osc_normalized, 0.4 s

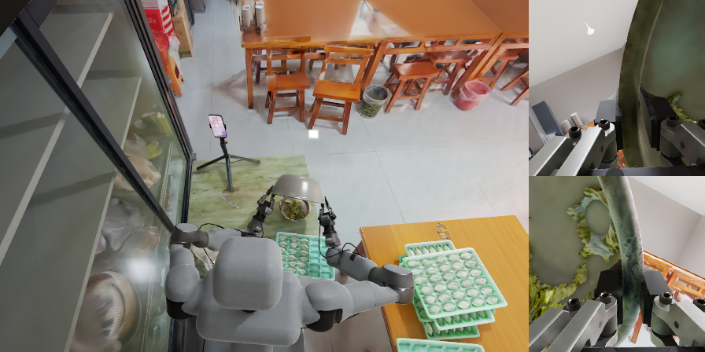R 559 -319 278, 97 15 20, 5 -90 43, 14. L 593 -53 296, 85 -37 38, -18 -88 -45, 15. Camera -116 -40 1495, 54 3 -84, 7 -100 1

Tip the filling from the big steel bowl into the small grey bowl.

[0.257, -0.039, 0.138, 0.045, 0.289, 0.003, 1.00, 0.280, -0.048, 0.144, 0.051, 0.295, -0.004, 1.00]
